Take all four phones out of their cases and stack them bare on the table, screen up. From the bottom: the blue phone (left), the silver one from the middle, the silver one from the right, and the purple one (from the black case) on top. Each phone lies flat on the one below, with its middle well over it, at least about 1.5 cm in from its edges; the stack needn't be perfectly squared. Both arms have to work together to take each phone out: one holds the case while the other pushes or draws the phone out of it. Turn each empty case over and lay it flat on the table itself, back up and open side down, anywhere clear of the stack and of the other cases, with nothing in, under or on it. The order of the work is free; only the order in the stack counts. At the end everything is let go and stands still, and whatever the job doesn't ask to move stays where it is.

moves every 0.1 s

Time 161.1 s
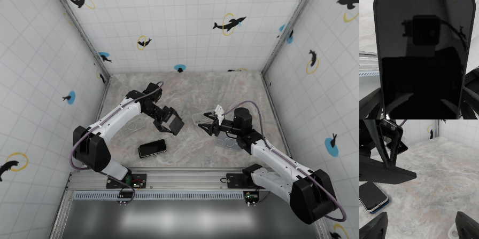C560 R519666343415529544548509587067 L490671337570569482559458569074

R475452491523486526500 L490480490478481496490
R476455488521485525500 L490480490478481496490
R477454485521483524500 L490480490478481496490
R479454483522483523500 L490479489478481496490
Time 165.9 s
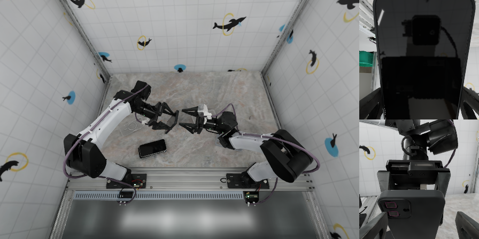C560 R495650337403487518519499598067 L486662338581558486516501599074

R489493509503504502500
R490492507503503502500
R492492506503502502500
R494493506503502502500
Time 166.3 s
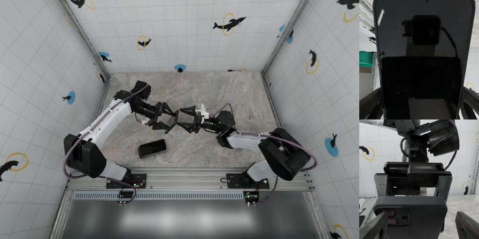C560 R492650338403487519519498598067 L486662338580558486516501599074

R496494506502502502500
R497497503502501501500
R498499501501500500500
R498502500500499499500
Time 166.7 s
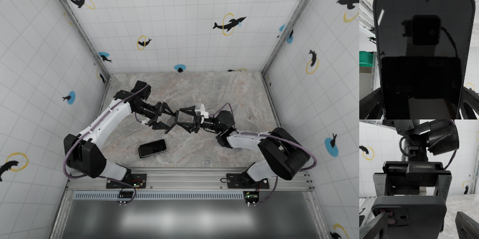C560 R492650338403487519519498598067 L486662338580558486516501599074

R499501500
R499500499
R499498499
R499497499
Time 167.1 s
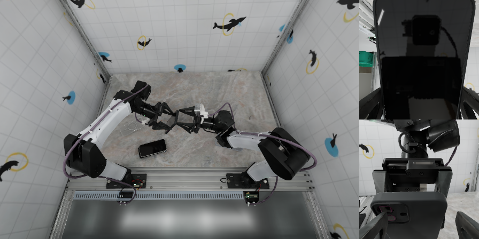C560 R492651338402489518519500598067 L486662338580558486516501599074

R499497500
R499497499
R499497500
R499497500
R499497500
R499497499
R499496500
R499497500
R499497500
R499497500
R495497501501500501500
R492498503500501501500 L500501500
R488497504
R485496505501501501500
R485495507
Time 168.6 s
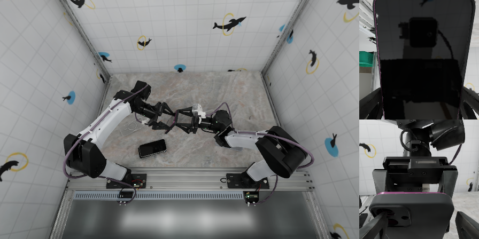C560 R489652338402489516517500599067 L486662338580558486516501599074

R483495507
R484496507
R484495506
R486494505501502501500
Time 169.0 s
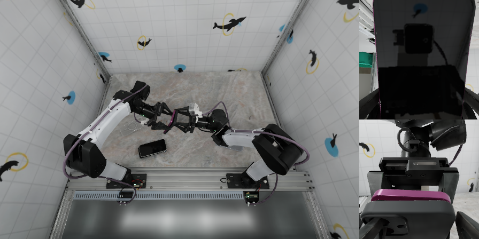C560 R486652339402489516516500599067 L485662338580559487515502599074

R486493504 L503499500
R485493504 L504499499
R486493503 L505499499
R487493503 L506498499
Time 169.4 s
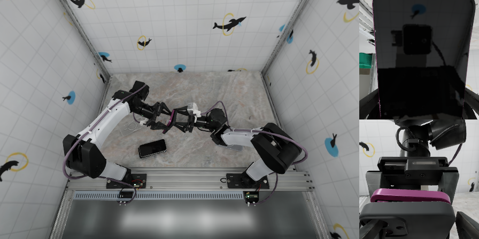C560 R485652339402490516516500599067 L484662338580559487514502599074

R491493502501502501500 L507498498
R494494501 L507498498
R495495501500501501500 L507498499
R495495501 L507498498
R495494501 L507498498
R495494501 L507498499
R495494501 L507498499
R495494501 L507498499
R495494501 L507498499
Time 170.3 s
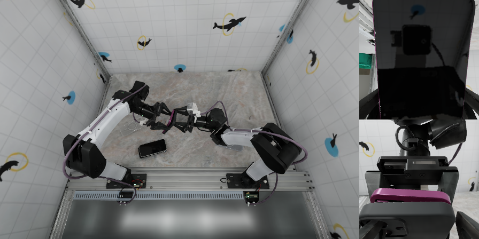C560 R485653339402490516516501599067 L484662338579559487514502599074

R495494501 L507498499
R496494501 L507498499
R496494501 L507497499
R496494501 L507498499
R496494501 L507498499
R496494501 L507497499
R496494501 L507498499
R495491501501501503500 L503499499499501499490
R493488501502501505500 L500501500499500500490
R489486502502500506500
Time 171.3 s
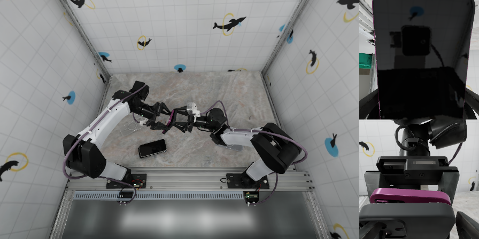C560 R484653340402491516516501599067 L484663338579560488514502599074

R485486503502501507500
R487485502503501507500 L502500499
R488484500503501507500 L505499498
R489482499503501507500 L506499498
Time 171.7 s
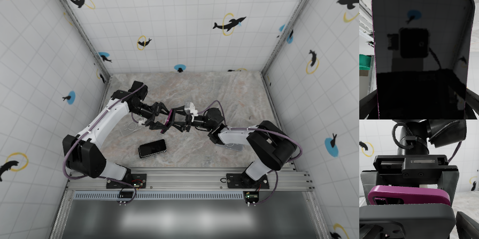C560 R482654341402491515515502599067 L482663339579561488513502599074

R490482499503501507500 L506498498
R490482499503501507500 L507498498
R493485499503501506500 L508498498
R495487499503501504500 L508498498
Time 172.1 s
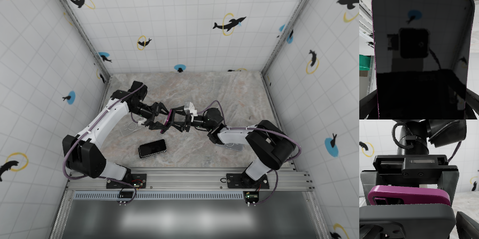C560 R482654341402490515515502599067 L482663339578561489512503599074

R496490499502501503500 L508497498
R497491499502501503500 L508497498
R497491499502501503500 L508497498
R497491499502501503500 L508498498
R497491499502501503500 L508497498
R497491499502501503500 L508497498
R497491499502501503500 L508497498
R497491499502501503500 L508497498
R497491499502501503500 L508497498
R497491499502501503500 L508497498
R497491499502501503500 L508497498
R497491499502501503500 L508497498
R497491499502501503500 L508498498
R497491499502501503500 L508497498
R497491499502501503500 L508498498
R499494499502500502460 L508497498
R500496500502500502460 L508497498
R501496502501501502460 L508497497500502498490
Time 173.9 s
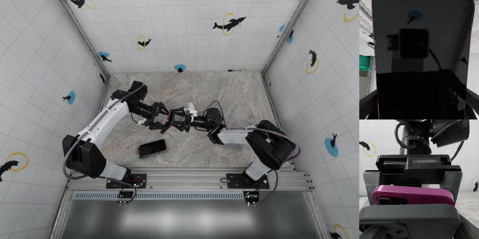C560 R482654340401490514514502599056 L482663339578561489512502599074

R501496502501501502460 L508497497500502498490
R501496502501501502460 L508497498499502498490
R500496501501501502460 L508497498
R500496501501501502460 L508497498
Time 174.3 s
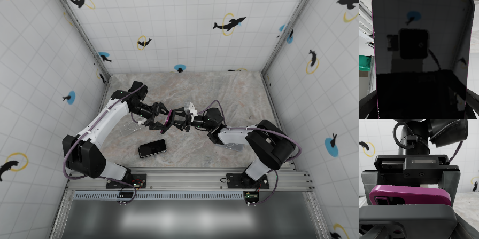C560 R482654340402490514514502599052 L482663339578561489513502599074

R500496501501501502460 L508497498
R500496501501501502460 L508497498
R500496501 L508497498
R500496501 L508497498
R500496501 L508497498
R500496501 L508497498
R500496501 L508497498
R500496501 L508497498
R500496501 L501503498498500501514
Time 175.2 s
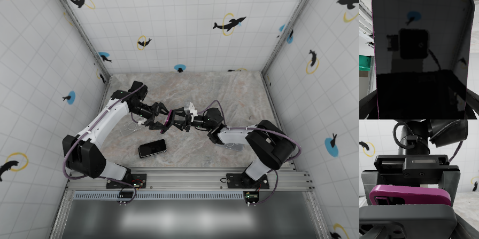C560 R482654340402490514514502599052 L482663339578561489513502599074

R500496501 L494508497496499504514
R500496501 L492506498497499504513
R502495504501502502490 L490503498497499503500
R503493504502502502490 L486496498499498503500
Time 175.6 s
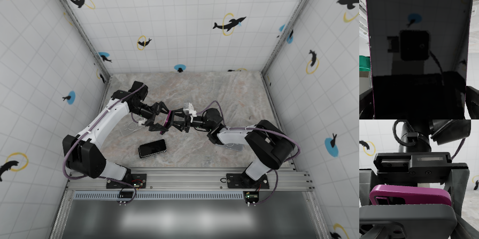C560 R481655340401491514514503599052 L482663338578562488513502599087

R502493502502501502490 L484490497501499502500
R502493502502501502490 L484486498502499501500
R502493501502501502490 L485483500503499500500
R502493501502500502490 L489488501
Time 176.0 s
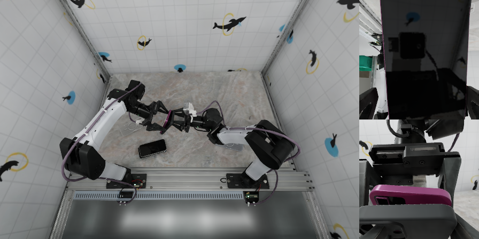C560 R481655340402491515515503599052 L480660338578561489513500599087

R502493500502500502490 L491493501
R502493500502500502490 L494498502
R502493500502500502490 L497499504501499500500
R502493500502500502490 L499500505
R502493500502500502490 L498500505
R502493500502500502490 L497500506
R502493500502500502490 L497501505
R502493500502500502490 L497501505
R502493500502500502490 L497501505
R502494499502500502490 L497501505
R501494499502499502490 L497501505
R501494499502499502490 L497501505
R501494498 L498501504
R501494498 L498501504
R501494498 L498501504
R501494498 L498501504
R501494498 L498501503
R501494498 L498501504
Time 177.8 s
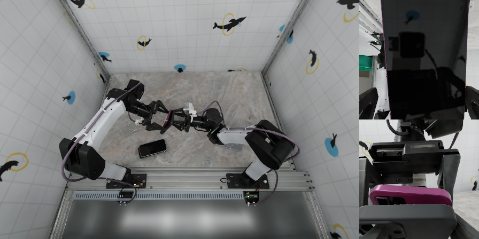C560 R481654340402491515515502599052 L480659338579561490514499599087

R501495498 L498501503
R501495498 L498501503
R500496498 L498501503
R500497499 L498501503
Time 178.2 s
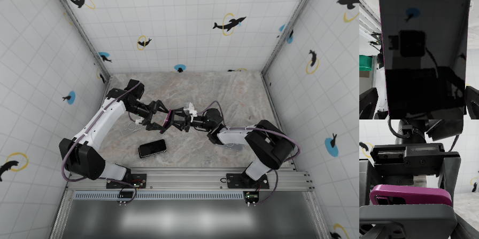C560 R481653340402489515515501599052 L480659338579561490513499599087

R500498499 L498501503
R500498499 L498501502
R500498499 L498501503
R500498499 L498501502
R500498499 L498501502
L498501502
L498501502
L498501502
L499501502
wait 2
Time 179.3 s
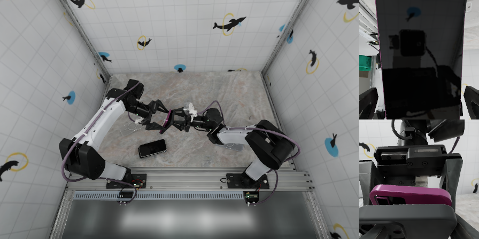C560 R481653340402489514514501599052 L479659338579561490513499599087

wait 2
L498503500498501503500
L496504500497501505500
L497503498497502506500
L498503494497503506500
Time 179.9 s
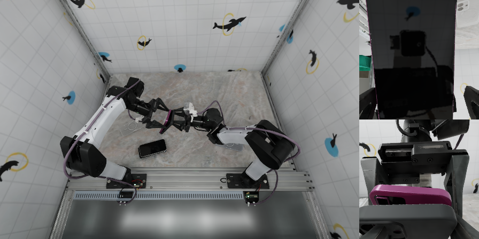C560 R481653340402489514514501599052 L480658340578561490513499599087

L498504494497502505500
L498505494498502505500
L498504495498500503500
L498501496499499501500
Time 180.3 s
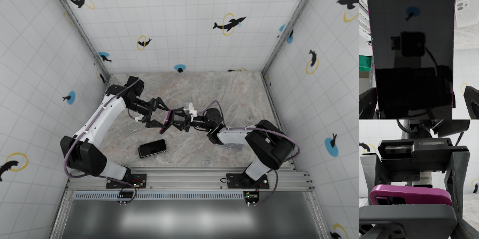C560 R481653340402489514514501599052 L480657340578562490513499599087

L498501496
L499501496
L499501495
L499501495
L499501495
L499501495
L499501495
L499501495
L499501496
L499501496
L499502497
L499502497
L499502497
L499502498
L499502498
L499502498
L499502498
L499502497
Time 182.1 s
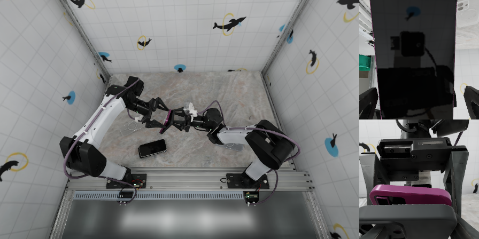C560 R481653340402489514514501599052 L479657340578562490513499599087

L499502498
L499501498
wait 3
L499502499
L499502499
hold
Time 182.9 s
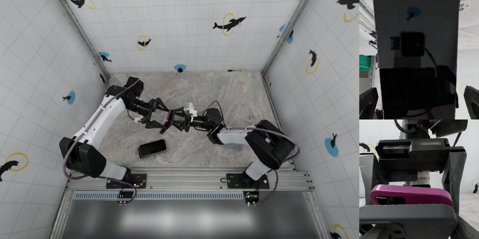C560 R481653340402489514514501599052 L479657339578562490513500599087

hold
hold
L500501500500500500467
L500500500500500500467
L500500501500500500484
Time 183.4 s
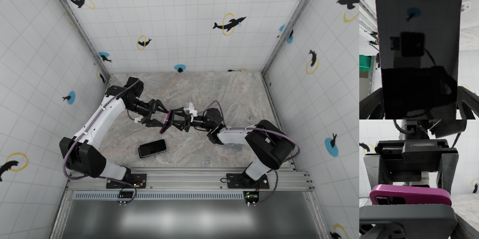C560 R481653340402489514514501599052 L479658339578562490513500599071

L500500501500500500484
L500500501500500500484
hold
R504513498498499497490 L498497500499501499490
R508525497495497495490 L495494500
R515529495495497495490 L493493500501503499490
R521534494494498495490 L491492500504505499490
R530540497494502492490 L486499498511508502490
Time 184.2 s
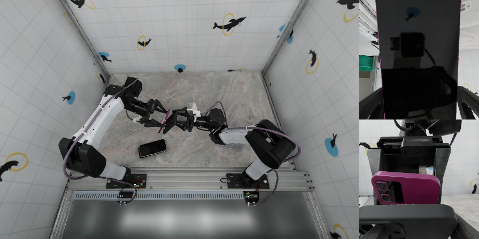C560 R486655340402489514514500599052 L477657338577562489515499599071

R533539495495504490490 L486503495517511503490
R535537500496510487490 L489505497522514503490
R535536505496514484490 L491506499525515502490
R537541510495518479490 L491506500526516502490
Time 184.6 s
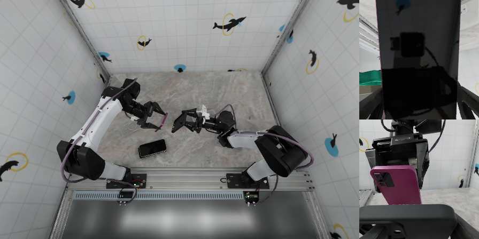C560 R496656341403492523524496597052 L474660337573567491526484595071

R541550513493522476490 L491508501527518502490
R544555513492523473490 L491508502528518502490
R545558512492523472490 L492507503528519502490
R545560511492521471490 L492507504528519502490
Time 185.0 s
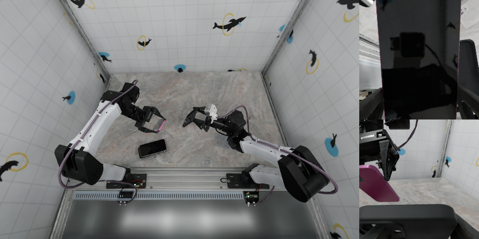C560 R508655345410501544543485589052 L471664334569572493542468585071

R544562510491520471490 L492506505527519502490
R542557510491518471490 L492507505527520502490
R540550510491517472490 L492507505527520502490
R540549508490516471490 L492507506527520502490
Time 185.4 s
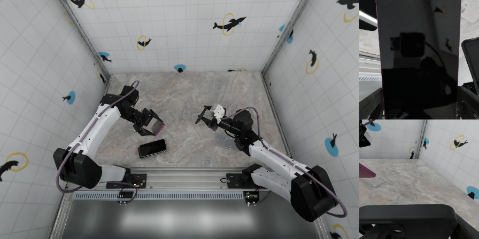C560 R520659350422515561556473578052 L468668333565576495557455569071

R540546507490515471490 L492507506526520503490
R540545504488513471490 L493506506526521503490
R541548502486513471490 L493507506526521503490
R539554501482511470490 L493507506525522503490
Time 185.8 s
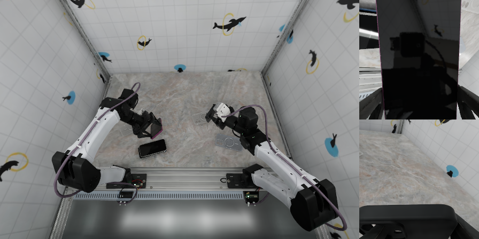C560 R531662354437530571561462570052 L465671332561579497570448548071

R538560499479509469490 L493507506525522503490
R538558497477507470490 L493507507525522504490
R537558494476506470490 L492507507525522504490
R536555491475505471490 L492507507525522504490
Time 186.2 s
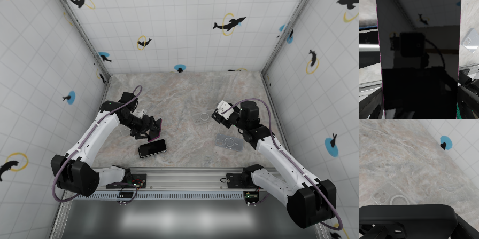C560 R540669358453550573558455568052 L463675330557582498580445525071

R535553488474503472490 L493506507524523504490
R535551487473502473490 L493507507523523504490
R535550484471501474490 L493507508523523504490
R533550481470500475490 L493507508523524504490
